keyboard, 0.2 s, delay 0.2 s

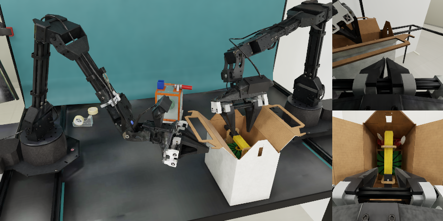R 214 451 686, 14 91 -38, -96 4 -27, 39. L 104 469 620, 97 12 -23, -23 0 -97, 0. Camera 627, 0 49 87, 100 0 0

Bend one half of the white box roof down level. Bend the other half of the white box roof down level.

R> d3 r24 w3 e2 j1
